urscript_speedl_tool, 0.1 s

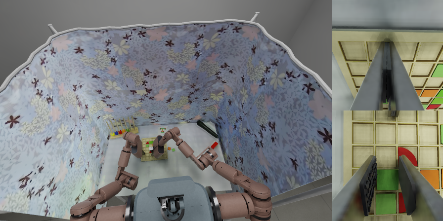R -151 1189 533, -42 91 2, -9 -7 99, 23. L -231 1199 534, 21 98 3, -10 -1 100, 0. Camera 1220, -2 77 64, 100 3 0

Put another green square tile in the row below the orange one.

speedl(in_tool([-0.009, 0.002, 0.004, 0.00, 0.00, 0.00]), a=5) # right
rq_move(219) # right
speedl(in_tool([0.000, 0.000, 0.000, 0.00, 0.00, 0.00]), a=5) # left
rq_move(255) # left
